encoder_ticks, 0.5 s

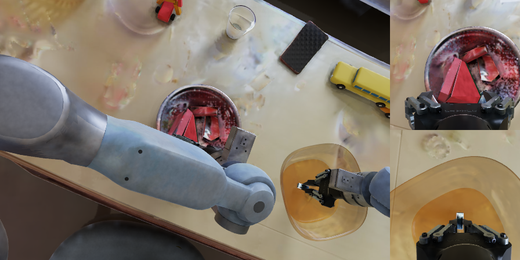R joints 60 38 -137 95 44 -9 -35, 399 -380 22, 1 10 -99, 100 -6 0, 12. L joints -30 -84 80 -99 -154 -5 -87, 434 -29 96, 37 23 -90, -2 -97 -25, 94. Camera 293 79 862, 21 -14 -97, 22 -96 19
2736,2484,492,3124,2554,1950,1655,12,1708,1091,2954,927,294,1992,1062,94

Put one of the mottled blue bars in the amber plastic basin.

2738,2484,491,3125,2554,1951,1654,25,1738,1081,2979,981,316,2008,1095,94
